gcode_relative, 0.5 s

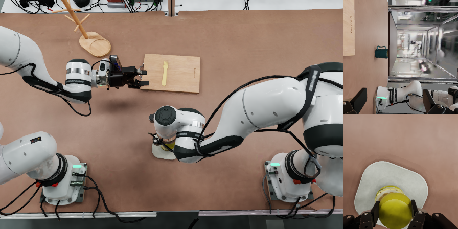R 121 30 57, 0 -1 -100, 25 -97 1, 55. L 382 122 211, 0 -100 1, 0 1 100, 89. Camera -108 18 1029, 36 0 -93, -1 -100 0

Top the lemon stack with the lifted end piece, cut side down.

T1 G91 G1 X-0.3 Y-0.2 Z-0.4 A0.0 B0.0 C0.0 S55.8
T2 G91 G1 X0.5 Y-0.5 Z-0.1 A-0.1 B0.2 C0.1 S89.0
